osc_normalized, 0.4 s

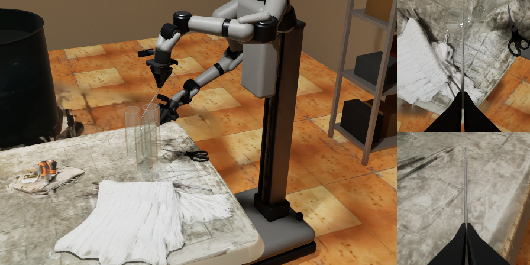R 439 -193 12, 79 40 -46, 46 -89 1, 2. L 566 186 389, 13 -4 -99, -93 -36 -10, 2. Base. Camera 1141 1704 1120, -38 -78 -50, -90 43 0

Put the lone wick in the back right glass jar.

[-0.006, -0.008, -0.007, -0.002, 0.008, 0.000, 1.00, -0.083, -0.143, 0.087, 0.109, 0.134, -0.110, 1.00, 0.000, 0.000, 0.000]
